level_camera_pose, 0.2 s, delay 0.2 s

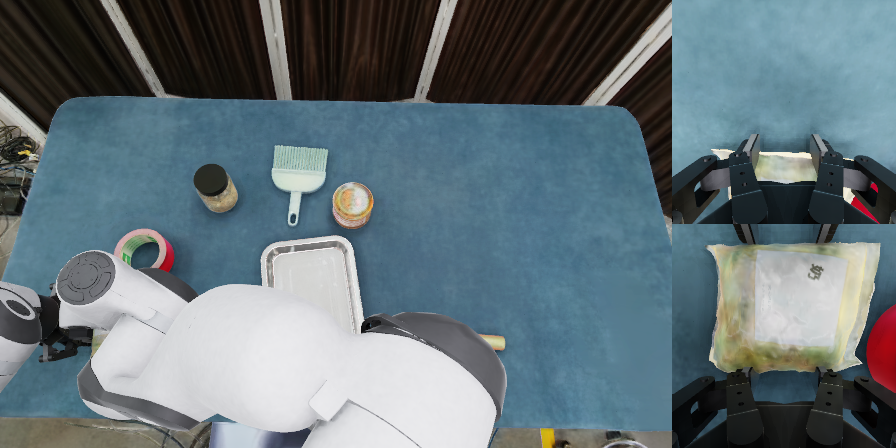R -351 828 122, -16 99 -1, -10 0 100, 46. L -469 827 111, 17 99 2, -9 -1 100, 46. Camera 849, 1 93 36, 100 -1 0
R412707281484599499490500600046 L383707278517599502491499600046

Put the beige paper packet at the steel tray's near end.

R411692279485599498490500600046 L387693277517598501490500600046
